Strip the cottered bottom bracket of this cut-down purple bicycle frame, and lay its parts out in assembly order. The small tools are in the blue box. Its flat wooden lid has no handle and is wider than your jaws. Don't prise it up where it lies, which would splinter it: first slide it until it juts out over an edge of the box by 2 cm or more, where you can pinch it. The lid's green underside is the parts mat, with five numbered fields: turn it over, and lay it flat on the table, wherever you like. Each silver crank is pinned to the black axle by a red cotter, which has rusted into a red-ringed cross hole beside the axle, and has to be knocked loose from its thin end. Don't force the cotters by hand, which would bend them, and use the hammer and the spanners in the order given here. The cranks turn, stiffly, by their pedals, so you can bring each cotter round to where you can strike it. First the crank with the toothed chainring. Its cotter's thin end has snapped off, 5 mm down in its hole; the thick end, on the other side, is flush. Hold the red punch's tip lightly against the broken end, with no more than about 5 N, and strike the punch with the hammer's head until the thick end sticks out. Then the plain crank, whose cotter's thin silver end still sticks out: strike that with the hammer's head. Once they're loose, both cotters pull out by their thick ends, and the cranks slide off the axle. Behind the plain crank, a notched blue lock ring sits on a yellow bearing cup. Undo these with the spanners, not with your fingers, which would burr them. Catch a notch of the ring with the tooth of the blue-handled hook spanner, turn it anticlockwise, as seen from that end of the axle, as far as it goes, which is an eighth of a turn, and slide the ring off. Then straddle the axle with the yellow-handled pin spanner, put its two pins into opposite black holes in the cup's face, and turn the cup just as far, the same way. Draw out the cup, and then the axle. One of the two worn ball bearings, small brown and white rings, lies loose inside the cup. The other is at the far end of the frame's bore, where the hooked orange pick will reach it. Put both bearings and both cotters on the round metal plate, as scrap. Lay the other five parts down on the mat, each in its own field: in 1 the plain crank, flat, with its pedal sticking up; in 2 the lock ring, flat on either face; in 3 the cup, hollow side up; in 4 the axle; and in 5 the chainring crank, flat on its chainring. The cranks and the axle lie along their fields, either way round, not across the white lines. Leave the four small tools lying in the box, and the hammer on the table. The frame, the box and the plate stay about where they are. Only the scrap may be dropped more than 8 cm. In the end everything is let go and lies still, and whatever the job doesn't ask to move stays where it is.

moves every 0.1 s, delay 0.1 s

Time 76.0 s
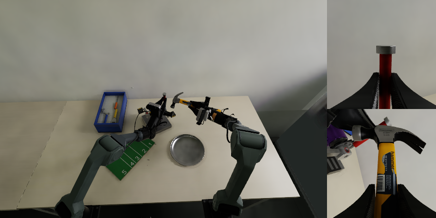C550 R535670404426515565529419551026 L501672417539484591592499461012

L499492499504500499490
L499492499504500499490
L499493499504500500490
L499494499
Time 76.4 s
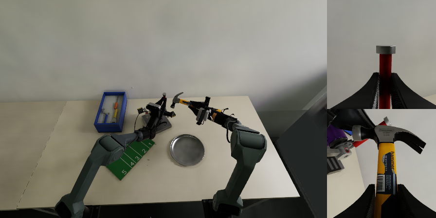C550 R535670404426515565529419551026 L501671417539482590592500461012

L499496500
L499498501
hold
hold
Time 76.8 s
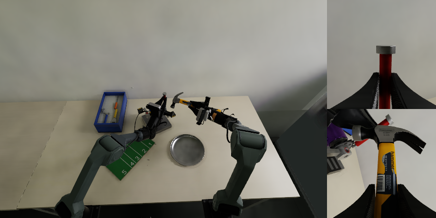C550 R535670404426515565529419551026 L501670417539481590592500460012

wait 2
L501503499
L501504497
L501506497501500501490
L500507497
L501509497
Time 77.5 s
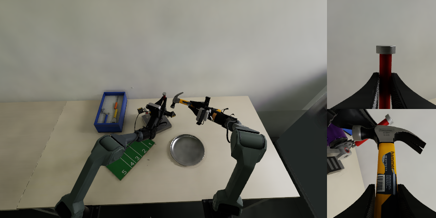C550 R535670404426515565529419551026 L501670417539479590592501461012

L501511497500500501490
L501512497
L501513497
L502513498
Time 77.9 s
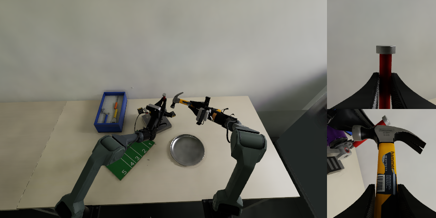C550 R535670404426515565529419551026 L501672417538478590592501461012

L502513498
L502510498
L502506498
L502503498
